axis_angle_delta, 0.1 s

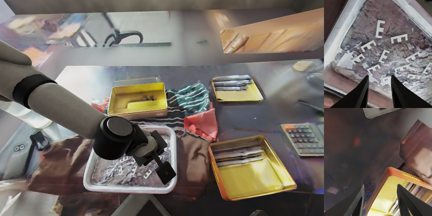R 340 -169 212, 0 2 -100, 27 96 2, 43. L 342 128 120, 0 1 -100, -98 19 0, 29. Base. Camera 280 -2 590, 41 41 -81, 68 -73 -3

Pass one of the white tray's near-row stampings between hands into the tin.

right position: 0.1 -0.1 0.0; rotation: -0.02 -0.02 1.00 12.3; gripper: 4.4
left position: -0.4 -1.1 -1.8; rotation: -0.10 0.16 -0.98 2.7; gripper: 2.9
base: 0.0 0.0 0.0
